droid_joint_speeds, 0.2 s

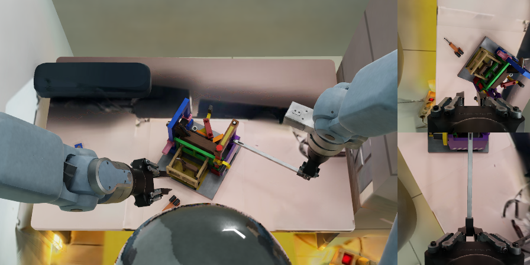R joints 66 68 -147 107 104 -17 -9, 384 -280 145, 0 1 -100, 82 -57 -1, 14. L joints -66 -72 131 -122 101 2 9, 377 31 201, 24 -47 -85, 96 0 27, 24. Camera 5 8 1215, 43 -5 -90, -11 -99 0

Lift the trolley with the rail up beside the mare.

[-0.01, -0.12, 0.11, -0.01, -0.08, -0.11, 0.02, 1.00, 0.23, 0.01, -0.20, 0.14, -0.66, -0.32, -0.02, 0.75]
